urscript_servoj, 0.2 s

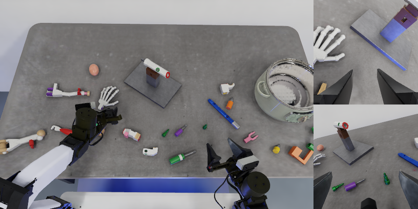R joints 8 -1 0 -9 -14 18, 227 -226 140, 91 37 -18, 30 -89 -34, 88. L joints -21 79 33 15 2 -29, 362 159 109, 76 -34 -56, -8 -90 44, 32. Camera -1 4 928, 43 -2 -90, 0 -100 2
servoj([0.1436, -0.0239, 0.0051, -0.1637, -0.2409, 0.3130]) # right
rq_move(0) # right
servoj([-0.3679, 1.3826, 0.5784, 0.2573, 0.0429, -0.5016]) # left
rq_move(164) # left

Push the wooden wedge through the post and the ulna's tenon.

servoj([-0.3312, 1.2138, 0.4682, 0.0453, 0.0107, -0.2390]) # left
